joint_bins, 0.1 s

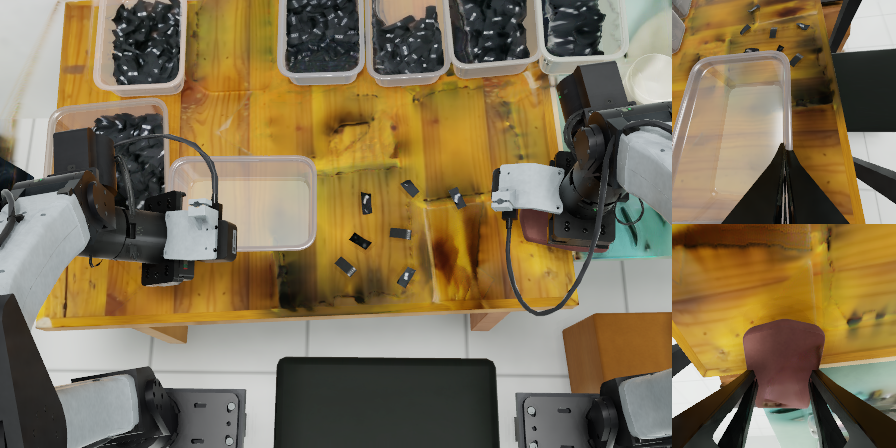R joints 9 92 49 -47 0 -75, 246 -228 23, -1 -1 -100, 99 -10 -1, 54. L joints 10 82 35 -44 40 101, 206 191 47, 9 -64 -76, -99 -2 -10, 2. Camera -1 2 849, 28 6 -96, 2 -100 -6

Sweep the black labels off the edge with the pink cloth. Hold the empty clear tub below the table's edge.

130 128 133 122 128 131 79 120 112 122 127 128 117 0
